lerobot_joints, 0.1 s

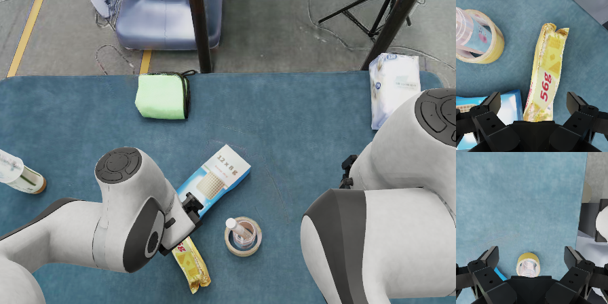R joints 0 -40 1 -153 -1 112 45, 330 -251 308, -2 -3 -100, -100 -1 2, 85. L joints -24 -6 1 -156 -16 144 85, 341 78 115, -13 -11 -99, -63 78 -1, 85. Camera 207 -53 880, 39 2 -92, -2 -100 -3
{"right_j1.pos": -0.4, "right_j2.pos": -39.6, "right_j3.pos": 1.1, "right_j4.pos": -152.5, "right_j5.pos": -1.1, "right_j6.pos": 111.5, "right_j7.pos": 45.2, "right_grip.pos": 100, "left_j1.pos": -24.3, "left_j2.pos": -6.2, "left_j3.pos": 0.9, "left_j4.pos": -155.8, "left_j5.pos": -15.6, "left_j6.pos": 144.3, "left_j7.pos": 85.4, "left_grip.pos": 100}

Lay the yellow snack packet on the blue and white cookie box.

{"right_j1.pos": -0.4, "right_j2.pos": -39.6, "right_j3.pos": 1.1, "right_j4.pos": -152.5, "right_j5.pos": -1.1, "right_j6.pos": 111.5, "right_j7.pos": 45.2, "right_grip.pos": 100, "left_j1.pos": -23.8, "left_j2.pos": -9.3, "left_j3.pos": -0.8, "left_j4.pos": -160.2, "left_j5.pos": -6.8, "left_j6.pos": 148.6, "left_j7.pos": 82.9, "left_grip.pos": 100}
